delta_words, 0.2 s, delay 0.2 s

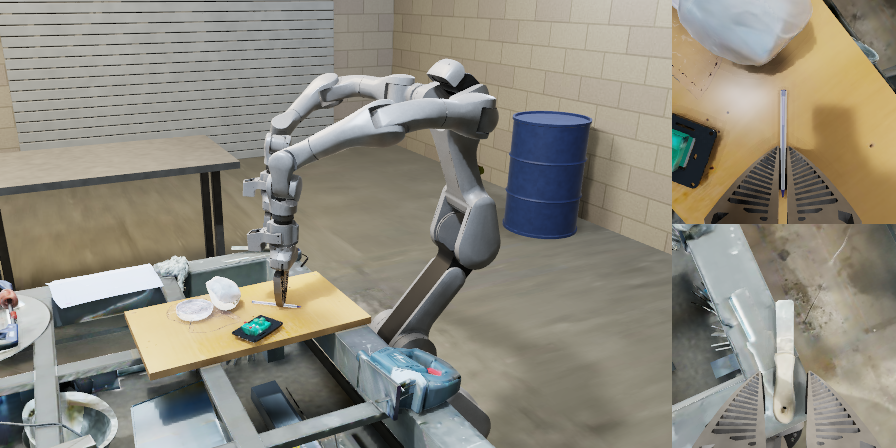R -245 793 2027, -16 99 0, -3 0 100, 56. L -154 805 1578, -5 100 1, 23 0 97, 6. Camera 823, 0 34 94, 100 0 0

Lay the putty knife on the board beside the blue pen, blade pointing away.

R right 0 tipaway 0 close 1 L up 10 away 1 close 6
